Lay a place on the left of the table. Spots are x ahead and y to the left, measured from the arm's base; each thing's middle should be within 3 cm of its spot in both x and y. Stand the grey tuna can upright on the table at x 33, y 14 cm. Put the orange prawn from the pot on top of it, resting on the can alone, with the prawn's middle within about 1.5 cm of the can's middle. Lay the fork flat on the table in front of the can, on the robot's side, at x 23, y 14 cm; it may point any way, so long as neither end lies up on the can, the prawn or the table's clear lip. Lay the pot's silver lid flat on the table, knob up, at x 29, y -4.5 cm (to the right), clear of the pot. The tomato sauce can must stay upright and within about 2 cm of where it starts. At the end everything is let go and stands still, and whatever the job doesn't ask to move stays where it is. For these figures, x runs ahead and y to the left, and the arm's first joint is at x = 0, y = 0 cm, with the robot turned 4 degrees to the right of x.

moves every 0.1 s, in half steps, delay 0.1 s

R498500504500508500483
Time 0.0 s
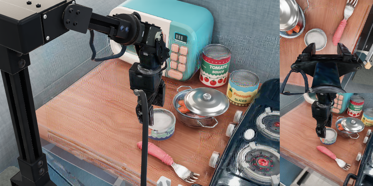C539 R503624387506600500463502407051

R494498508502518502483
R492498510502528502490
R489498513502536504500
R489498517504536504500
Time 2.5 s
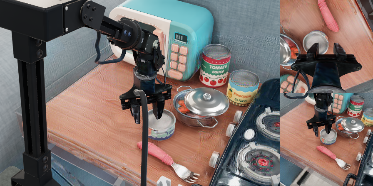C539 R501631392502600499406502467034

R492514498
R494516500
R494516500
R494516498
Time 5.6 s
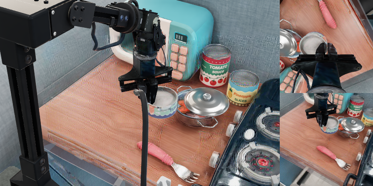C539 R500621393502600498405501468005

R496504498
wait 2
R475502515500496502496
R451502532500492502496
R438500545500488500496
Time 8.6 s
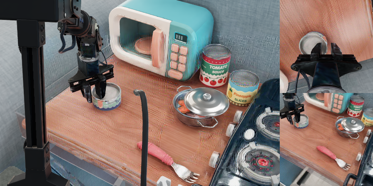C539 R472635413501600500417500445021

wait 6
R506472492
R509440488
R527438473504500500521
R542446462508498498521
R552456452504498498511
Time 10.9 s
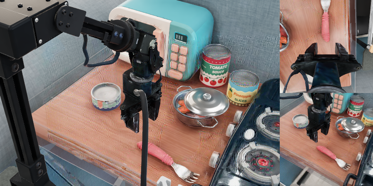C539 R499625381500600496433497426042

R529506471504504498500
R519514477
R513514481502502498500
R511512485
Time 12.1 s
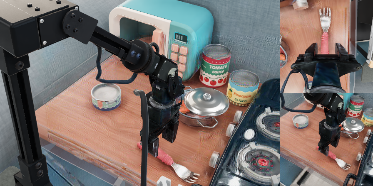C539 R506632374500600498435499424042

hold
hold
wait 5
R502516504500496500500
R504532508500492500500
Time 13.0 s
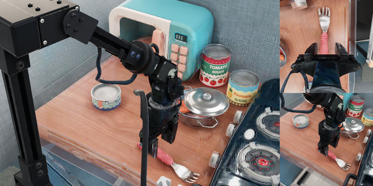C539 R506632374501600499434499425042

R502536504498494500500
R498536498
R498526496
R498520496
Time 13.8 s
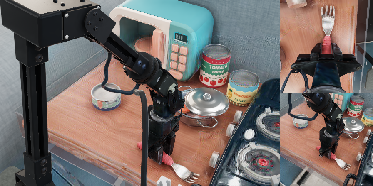C539 R507639375501600499436500424022

R498502500498498500479
R500502498500498500479
R492498506
R485492513
R475488519
R469488525
R471456525
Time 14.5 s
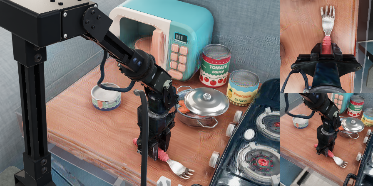C539 R504639377501600499435500424022

R473428523
R487454517
R503488516504496496490
R504506506
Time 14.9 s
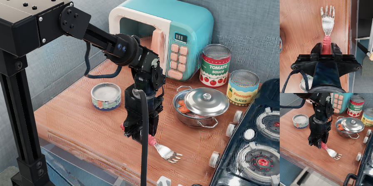C539 R499631379500600498436498423022

R504512504
R504512504
R504512502
R502508500
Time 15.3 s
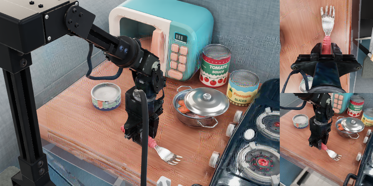C539 R499633379499600498436498423022

hold
hold
R504500502
R504500502
hold
R502498502
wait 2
R475500513
R447500526500496500490
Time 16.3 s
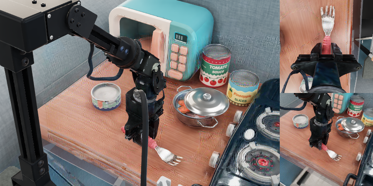C539 R499633380500600498436498423022

R455498522502492500490
R451498524502490500490
R439500527500492500490
R427500531500488500490
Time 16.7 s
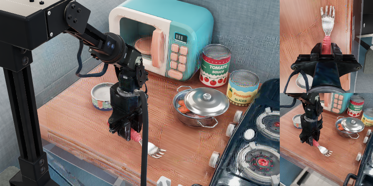C539 R491634385500600498436498423022

R423498532500488500490
R423498534500488500490
R425500533500486500490
R429504531500486500490
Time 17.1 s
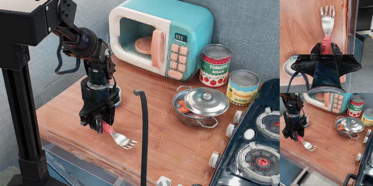C539 R478634389499600498438498421022

R439508527500488498490
R451510522500490498490
R459508518500492500490
R475504513500494500490
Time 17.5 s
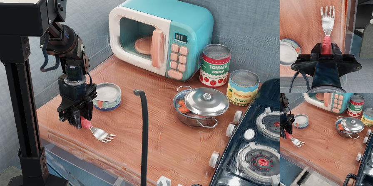C539 R466635394500600497443498418022

R482508511
R486512511500498500490
R486512511
R488510511502496500490
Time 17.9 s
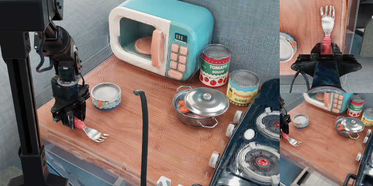C539 R463637395500600497445497417022

R488510509
R492506506
R498506502
R502510502
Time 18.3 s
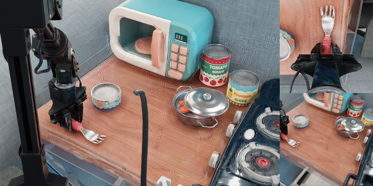C539 R462639396500600497446498416022

R502508500500500500514
R502504498498500498514
R500504500500500498511
hold
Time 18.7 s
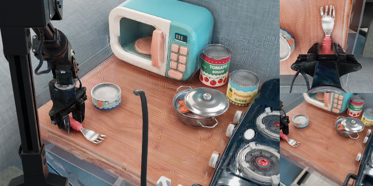C539 R462640397500600498446498416033

hold
hold
hold
hold
hold
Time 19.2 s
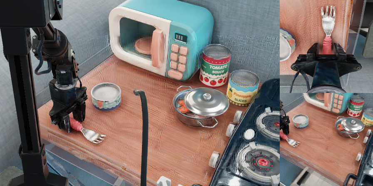C539 R462640397500600499446499416034

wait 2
R500472500
R500444500
R514418503500512502500
R527400513506526502500
R547426516506532500500
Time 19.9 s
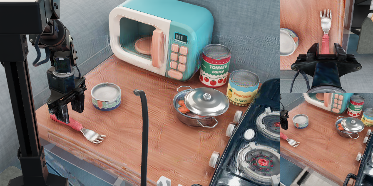C539 R463630396501600495443497418034

R569454515506532500500
R568472509502530500500
R572486507502532500500
R576494506502532502500
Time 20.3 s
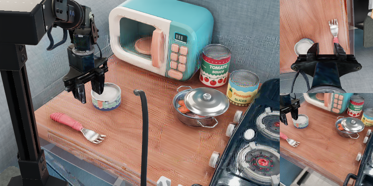C539 R474621399501600498429500430034

R576498506500532502500
R578500504498532500500
R578500504498532502500
R574500505500530502500
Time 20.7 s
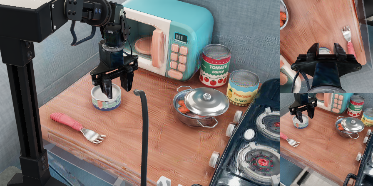C539 R488621401501600499417501445034

R576500504500532500500
R578500504498534502500
R574500503498530502500
R574502503500530502500
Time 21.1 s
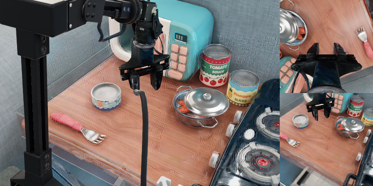C539 R502621403502600498407501462034

R578502502500532502500
R574502503500530502500
R572504503500530502500
R570504503498530502500
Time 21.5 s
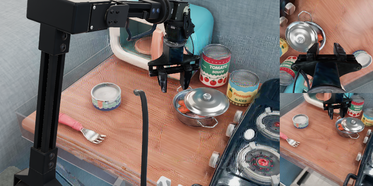C539 R516621404502600498402502481034

R564504501500526502500
R546504498500518502500
R536508496500516502500
R530508499500516502500
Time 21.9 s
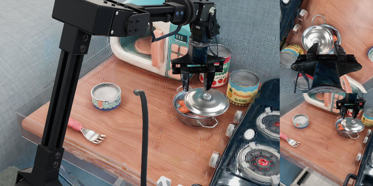C539 R526621405502600498400502494034

R528508499500514502500
R524506499500512504500
R520506499500510504500
R518506499500508502500
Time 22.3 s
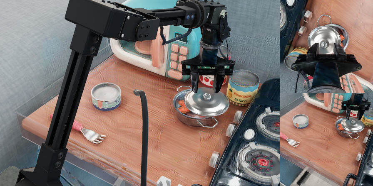C539 R531623405502600498400502503034

R514504497500508502500
R504506498
R496508498
R496508498
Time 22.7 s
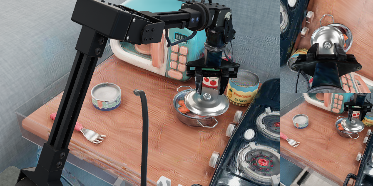C539 R533624405501600497400501507034

R496502498
hold
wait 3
R496506502
R492508504
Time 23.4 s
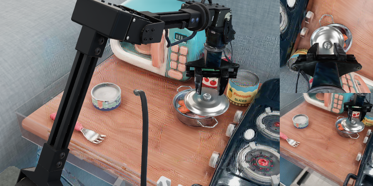C539 R533625405501600497400501507034

R492510504
R494512502
R496514502
R494514502
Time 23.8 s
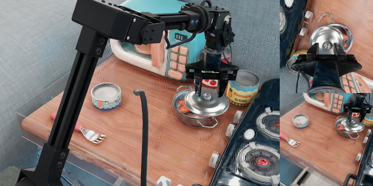C539 R533626405501600498400501508034

R496516500
R496516502
R498514500
R496514500
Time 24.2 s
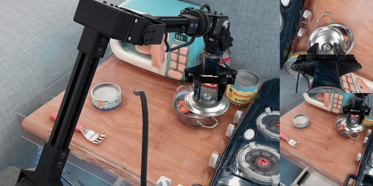C539 R532628405501600498400501508034

R496518500
R496518500
R500500500500500500500
hold
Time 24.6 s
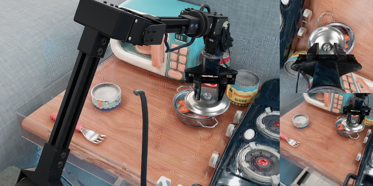C539 R533629406502600499400502508034

R498506500
R498506500
R498506498498500500466
R498506498498500500466
R500506498500500502480
